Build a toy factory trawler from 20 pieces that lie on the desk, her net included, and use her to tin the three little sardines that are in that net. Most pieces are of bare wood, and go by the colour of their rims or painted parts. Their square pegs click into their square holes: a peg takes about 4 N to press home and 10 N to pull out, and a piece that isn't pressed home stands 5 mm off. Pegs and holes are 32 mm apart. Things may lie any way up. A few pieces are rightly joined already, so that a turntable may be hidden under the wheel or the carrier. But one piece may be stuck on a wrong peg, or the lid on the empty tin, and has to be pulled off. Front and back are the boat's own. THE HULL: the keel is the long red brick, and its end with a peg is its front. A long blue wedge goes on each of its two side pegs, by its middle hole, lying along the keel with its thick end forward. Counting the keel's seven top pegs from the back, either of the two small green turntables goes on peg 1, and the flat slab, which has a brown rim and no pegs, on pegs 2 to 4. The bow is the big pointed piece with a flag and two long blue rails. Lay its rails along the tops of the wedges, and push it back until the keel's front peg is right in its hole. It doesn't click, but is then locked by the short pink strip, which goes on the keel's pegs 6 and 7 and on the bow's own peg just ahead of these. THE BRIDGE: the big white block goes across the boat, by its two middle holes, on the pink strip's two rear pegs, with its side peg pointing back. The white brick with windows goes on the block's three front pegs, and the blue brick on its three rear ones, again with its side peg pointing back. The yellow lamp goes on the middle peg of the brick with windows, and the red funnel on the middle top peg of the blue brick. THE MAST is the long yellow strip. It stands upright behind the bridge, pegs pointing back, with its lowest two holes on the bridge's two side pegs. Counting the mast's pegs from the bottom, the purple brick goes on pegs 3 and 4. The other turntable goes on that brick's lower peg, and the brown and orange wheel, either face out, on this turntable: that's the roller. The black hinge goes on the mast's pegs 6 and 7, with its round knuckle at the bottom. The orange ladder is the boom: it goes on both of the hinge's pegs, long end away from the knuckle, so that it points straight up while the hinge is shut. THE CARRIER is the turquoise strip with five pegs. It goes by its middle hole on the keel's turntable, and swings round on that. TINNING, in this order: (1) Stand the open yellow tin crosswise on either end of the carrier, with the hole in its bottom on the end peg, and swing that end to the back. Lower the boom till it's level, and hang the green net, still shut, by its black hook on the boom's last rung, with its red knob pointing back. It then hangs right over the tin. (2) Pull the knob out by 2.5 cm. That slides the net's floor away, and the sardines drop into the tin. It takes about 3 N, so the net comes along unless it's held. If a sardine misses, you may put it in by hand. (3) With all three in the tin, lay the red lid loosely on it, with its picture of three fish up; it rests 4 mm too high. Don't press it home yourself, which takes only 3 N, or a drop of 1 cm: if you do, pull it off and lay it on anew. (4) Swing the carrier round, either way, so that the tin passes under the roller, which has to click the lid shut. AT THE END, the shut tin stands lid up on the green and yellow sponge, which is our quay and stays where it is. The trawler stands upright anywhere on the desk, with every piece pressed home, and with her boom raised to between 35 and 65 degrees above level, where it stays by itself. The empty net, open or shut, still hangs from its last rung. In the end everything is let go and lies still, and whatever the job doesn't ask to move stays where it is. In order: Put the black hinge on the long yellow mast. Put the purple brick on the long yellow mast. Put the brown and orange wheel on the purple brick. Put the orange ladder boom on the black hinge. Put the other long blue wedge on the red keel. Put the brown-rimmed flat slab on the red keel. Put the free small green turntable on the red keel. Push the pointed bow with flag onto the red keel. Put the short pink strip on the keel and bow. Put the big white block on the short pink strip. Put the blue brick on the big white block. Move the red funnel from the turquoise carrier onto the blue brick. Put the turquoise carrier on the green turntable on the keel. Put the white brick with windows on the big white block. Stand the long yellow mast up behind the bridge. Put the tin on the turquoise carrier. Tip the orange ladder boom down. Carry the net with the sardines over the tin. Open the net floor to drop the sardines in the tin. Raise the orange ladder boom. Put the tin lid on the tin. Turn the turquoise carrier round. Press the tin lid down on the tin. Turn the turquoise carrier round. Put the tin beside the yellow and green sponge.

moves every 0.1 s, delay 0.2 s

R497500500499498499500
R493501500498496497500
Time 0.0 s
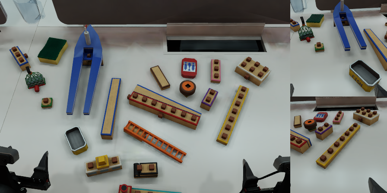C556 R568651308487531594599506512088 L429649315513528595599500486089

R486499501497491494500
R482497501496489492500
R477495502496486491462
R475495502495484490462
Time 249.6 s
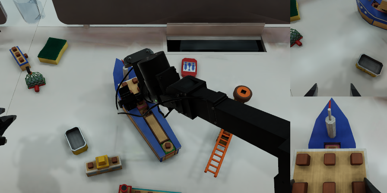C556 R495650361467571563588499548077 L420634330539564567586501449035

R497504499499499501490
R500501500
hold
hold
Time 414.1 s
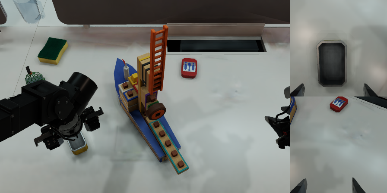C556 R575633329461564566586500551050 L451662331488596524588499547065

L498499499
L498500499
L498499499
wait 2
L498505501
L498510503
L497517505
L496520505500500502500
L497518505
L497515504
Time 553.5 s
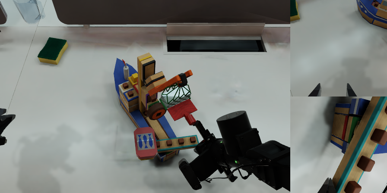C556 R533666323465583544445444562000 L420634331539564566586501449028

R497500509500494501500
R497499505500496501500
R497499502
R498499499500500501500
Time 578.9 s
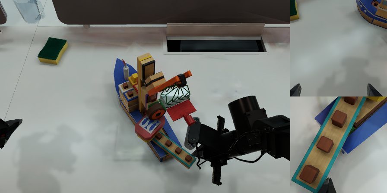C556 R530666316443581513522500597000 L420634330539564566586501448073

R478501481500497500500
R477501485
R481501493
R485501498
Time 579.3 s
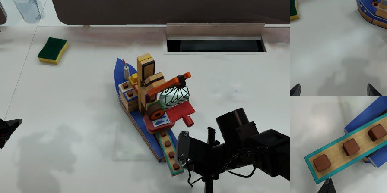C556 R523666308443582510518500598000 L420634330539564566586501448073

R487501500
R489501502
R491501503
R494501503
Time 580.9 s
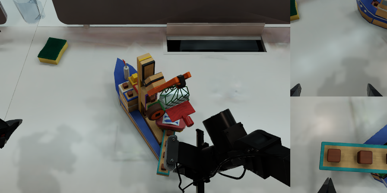C556 R518665306443582506511500599000 L420634330539564566586501448073

R499501502
hold
hold
hold
hold
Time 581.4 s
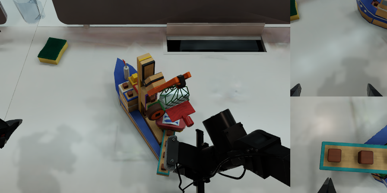C556 R518665306443582506511500599000 L420634330539564566586501448073

hold
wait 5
R504494500
R508489500
R518484495
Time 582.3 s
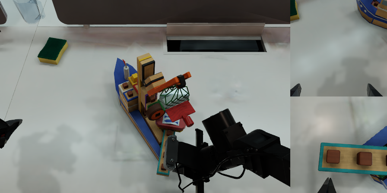C556 R518664306443582506510499599000 L420634330539564566586501448073

R525482490
R529492483498502499500
R531503478497504497500
R532510475496505497500
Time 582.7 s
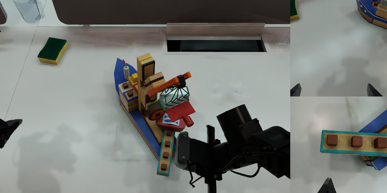C556 R526658305443582509512497599000 L420634330539564566586501448073

R532509475496509495500
R531508473495512493500
R522507479496510494500
R513505483496514495500
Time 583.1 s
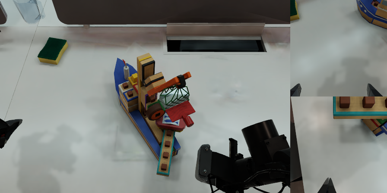C556 R538661296449585512522499598000 L420634330539564566586501448073

R508502486496518495500
R500498489497521495500
R494498492497522495500
R487496497499524497500
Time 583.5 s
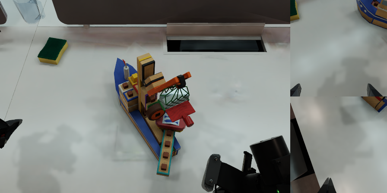C556 R540661292456588518536499593000 L420634330539564566586501448073

R482494502500525499500
R475491508502526501500
R470490512503526503500
R468491516504524504500
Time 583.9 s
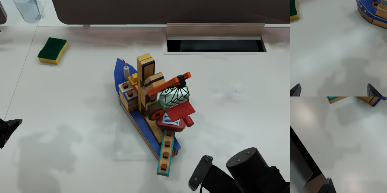C556 R534659290465590527557498582000 L420634330539564566586501448073

R467492518505522505500
R474493516504517504500
R474496517504515505500
R471498520504514505500
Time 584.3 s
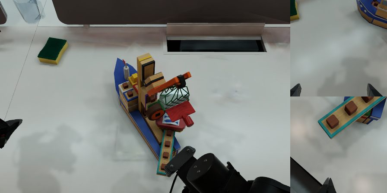C556 R520657294471587539577497564000 L420634330539564566586501448073

R468499522505514505500
R469501524505512505500
R472504524504510504500
R476504523503508504500
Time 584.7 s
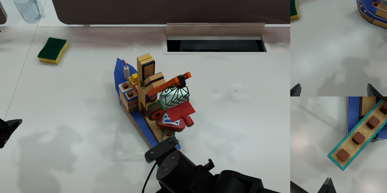C556 R509657301473584547585498552000 L420634330539564566586501448073

R486500515503505503500
R493504513503504502500
R496508514502504501500
R496510515502504501500
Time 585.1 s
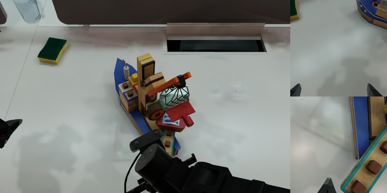C556 R502660307473582550588500548000 L420634330539564566586501448073

R497507513502503501500
R498503510502502501500
R498503508
R498503507
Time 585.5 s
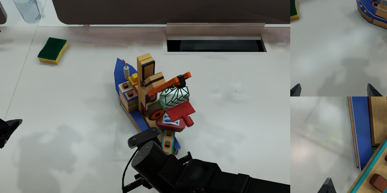C556 R501664310474582551589501545000 L420634330539564566586501448073

R498504507
R499504506
R500502502
R501501499500499499500
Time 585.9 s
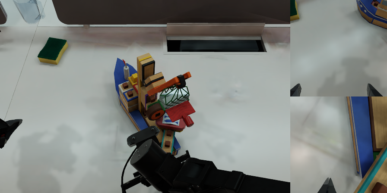C556 R500666312474582551589500545000 L420634330539564566586501448073

R502501498
R502501499
hold
hold
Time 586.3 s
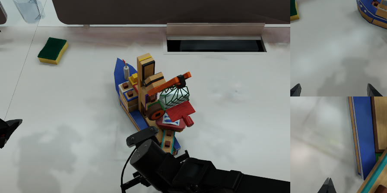C556 R500666312474582551589500546000 L420634330539564566586501448073

hold
R503500499501498500500
R504501498501495500500
R505500497501492501500
R504498497502490501500
R508498495501491501500
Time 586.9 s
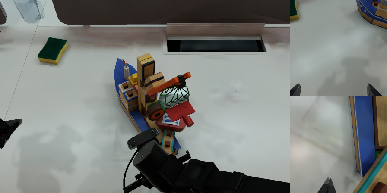C556 R501667311472582549587500550000 L420634330539564566586501448073

R512498492501492500500
R519499491501493500500
R523500491501493500500
R526500495501493500500
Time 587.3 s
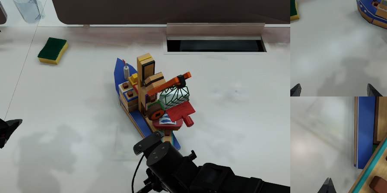C556 R505666308466582547581500559000 L420634330539564566586501448073

R526500497501492500500
R527499502501493500500
R526500505500493500500
R525500509500494500500
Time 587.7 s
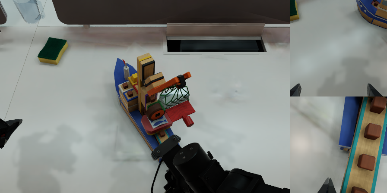C556 R515666306463582544576500565000 L420634330539564566586501448073

R524501511500494499500
R522501514500496499500
R520501517
R515500519500500500500
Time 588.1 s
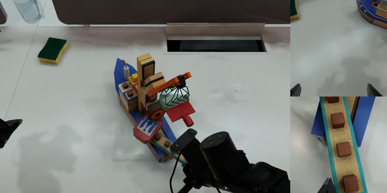C556 R526666311460582542572500569000 L420634330539564566586501448073

R511499518501501500500
R507498516
R504498514501501501500
R502498513
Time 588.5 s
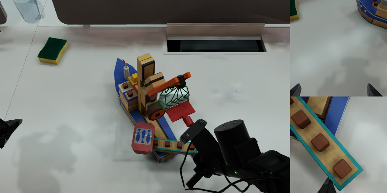C556 R531667317461582542573499569000 L420634330539564566586501448073

R501498511
R500498508501501501500
R499498505
R499498503
